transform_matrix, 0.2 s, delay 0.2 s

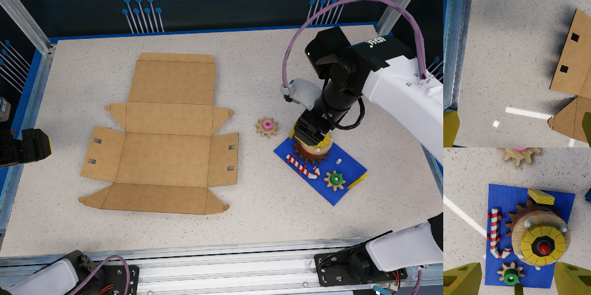R 294 -213 147, 10 3 -99, 72 -69 5, 54. L 246 416 191, 34 7 -94, 18 -98 -1, 93. Camera -1 6 696, 42 -1 -91, -5 -100 -1
right matrix: 0.684 0.723 0.098 0.294 0.724 -0.689 0.034 -0.213 0.092 0.047 -0.995 0.147; gripper: 0.054
left matrix: 0.925 0.178 0.335 0.246 0.165 -0.984 0.068 0.416 0.342 -0.007 -0.940 0.191; gripper: 0.093

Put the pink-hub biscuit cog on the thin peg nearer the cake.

right matrix: 0.822 0.530 0.209 0.378 0.514 -0.848 0.131 -0.143 0.247 0.000 -0.969 0.107; gripper: 0.056
